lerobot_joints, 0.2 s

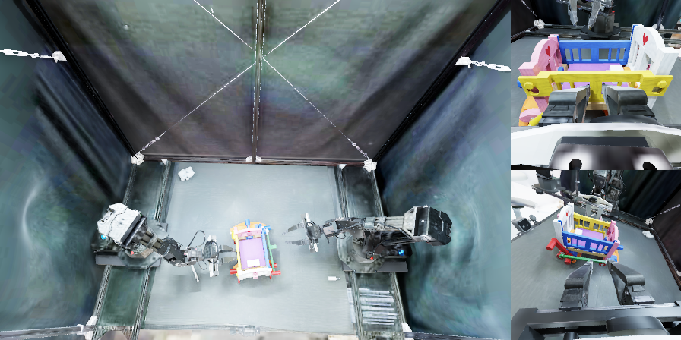R joints -20 -19 72 -45 -39 12, 13 -135 134, -15 92 -37, 94 25 25, 26. L joints -23 11 60 -36 -59 12, -49 63 98, 14 -96 -26, -99 -14 0, 15. Camera -262 9 1215, 47 -1 -88, 2 -100 2
{"right_j1.pos": -19.6, "right_j2.pos": -19.1, "right_j3.pos": 71.7, "right_j4.pos": -44.6, "right_j5.pos": -39.2, "right_j6.pos": 12.1, "right_grip.pos": 43, "left_j1.pos": -22.5, "left_j2.pos": 10.7, "left_j3.pos": 59.6, "left_j4.pos": -36.2, "left_j5.pos": -58.8, "left_j6.pos": 12.4, "left_grip.pos": 25}

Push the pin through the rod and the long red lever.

{"right_j1.pos": -13.8, "right_j2.pos": -18.8, "right_j3.pos": 66.6, "right_j4.pos": -35.9, "right_j5.pos": -23.8, "right_j6.pos": -11.3, "right_grip.pos": 45, "left_j1.pos": -22.5, "left_j2.pos": 10.7, "left_j3.pos": 59.6, "left_j4.pos": -36.2, "left_j5.pos": -58.8, "left_j6.pos": 12.4, "left_grip.pos": 0}
